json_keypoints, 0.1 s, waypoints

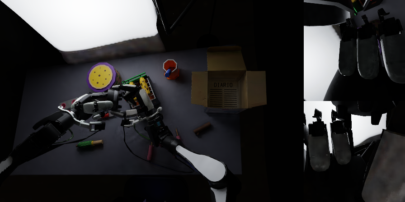R 473 28 220, 3 64 77, -100 4 0, 71, tips 37 120 70, 41 23 77, 22 73 5, 37 71 -9, 48 71 -25. L 469 40 224, 64 -75 15, 51 27 -81, 93, tips 39 -133 72, 39 -12 78, 22 -72 11, 34 -72 -3, 47 -70 -18. Camera 312 -245 867, 22 19 -96, 0 -98 -20
{"right": {"points": [469.6, -48.8, 128.0, 517.8, 26.2, 220.2, 427.3, 29.6, 220.3], "thumb": [37.5, 119.5, 69.8], "index": [41.2, 23.3, 76.8], "middle": [22.1, 73.5, 4.7], "ring": [36.7, 71.3, -9.1], "little": [48.2, 70.6, -25.4]}, "left": {"points": [391.9, 130.7, 206.4, 497.5, 55.6, 178.0, 439.8, 24.6, 270.1], "thumb": [38.7, -133.1, 72.4], "index": [38.8, -12.5, 78.3], "middle": [22.0, -72.3, 10.9], "ring": [34.4, -71.7, -3.3], "little": [47.0, -70.2, -18.1]}}

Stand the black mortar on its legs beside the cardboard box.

{"right": {"points": [470.2, -48.4, 128.4, 496.6, 27.3, 220.8, 449.2, 29.2, 220.6], "thumb": [37.5, 119.6, 69.8]}, "left": {"points": [392.2, 131.8, 206.1, 487.8, 51.6, 193.0, 450.5, 30.7, 252.2], "thumb": [40.3, -127.1, 72.8], "index": [40.2, -17.1, 78.0]}}
